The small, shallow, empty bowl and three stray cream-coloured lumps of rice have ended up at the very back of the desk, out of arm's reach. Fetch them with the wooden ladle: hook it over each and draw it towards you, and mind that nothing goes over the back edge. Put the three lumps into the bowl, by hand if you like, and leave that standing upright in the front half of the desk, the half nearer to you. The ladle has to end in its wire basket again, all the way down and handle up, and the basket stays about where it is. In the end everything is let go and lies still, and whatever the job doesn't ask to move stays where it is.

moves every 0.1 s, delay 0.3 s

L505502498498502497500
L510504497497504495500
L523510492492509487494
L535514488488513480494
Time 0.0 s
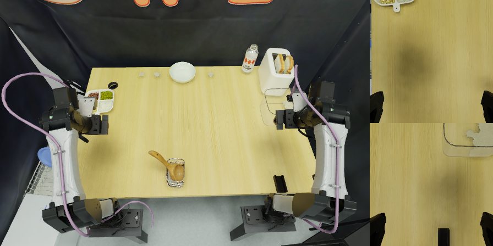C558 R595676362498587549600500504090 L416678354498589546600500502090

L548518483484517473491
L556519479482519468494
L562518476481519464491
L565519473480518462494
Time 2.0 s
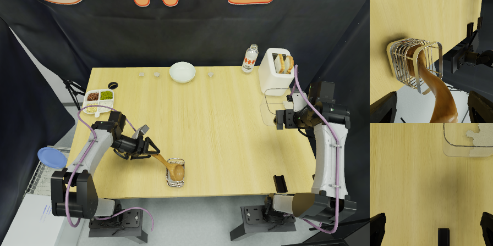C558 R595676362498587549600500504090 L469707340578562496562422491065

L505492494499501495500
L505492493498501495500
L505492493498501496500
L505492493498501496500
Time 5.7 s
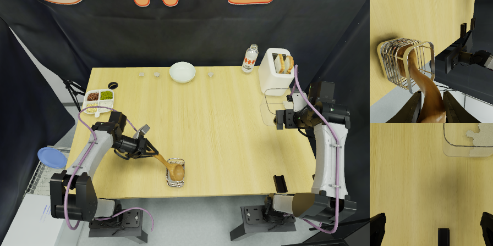C558 R595676362498587549600500504090 L471705339581559496559419492020

L499461496
L499456496
L499455496
L500453495500500500490
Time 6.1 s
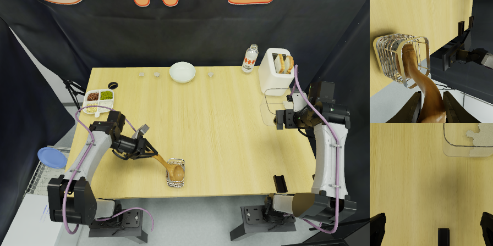C558 R595676362498587549600500504090 L471699337581559496559419493020

L500452495500499501490
L500452494501496501490
L501452493502494502490
L503464505507494505490
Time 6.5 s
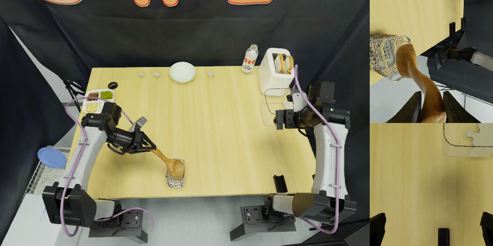C558 R595676362498587549600500504090 L471685337581559498558420490020

L505473520512493508490
L507493547518494511490
L508507570523493513490
L509517589527493513490
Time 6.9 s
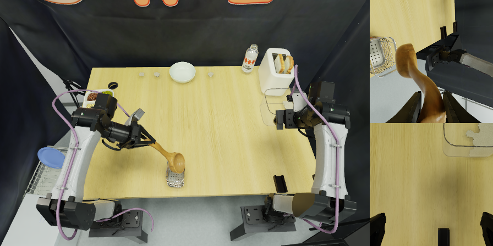C558 R595676362498587549600500504090 L472671335580559504559420488019

L510518598531493513490
L511514601535492512490
L511511602537492512490
L512509603538491511490
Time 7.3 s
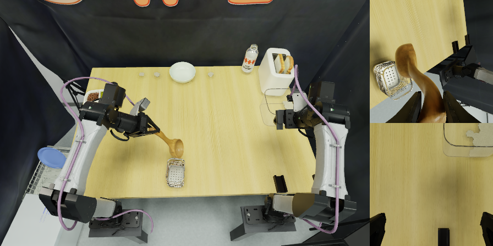C558 R595676362498587549600500504090 L475674350573567515568430478019

L511509605537490510490
L511508605538489509490
L511507605538489509490
L511504604539488507490
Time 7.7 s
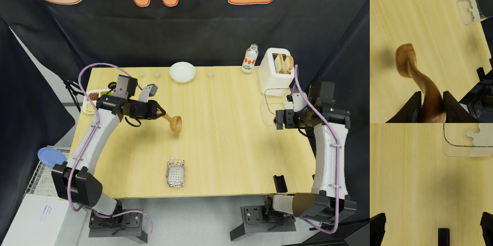C558 R595676362498587549600500504090 L478681375564568536577446466019

L511502604539487506490
L512497602538487505490
L512492599536487503490
L515485593532490502490
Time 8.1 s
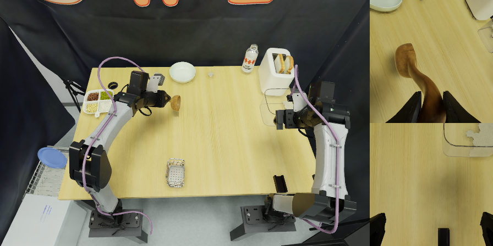C558 R595676362498587549600500504090 L481690401554562556584463461019

L515480586527492500490
L516481578522494500490
L517487572517495500490
L516495564513496500490
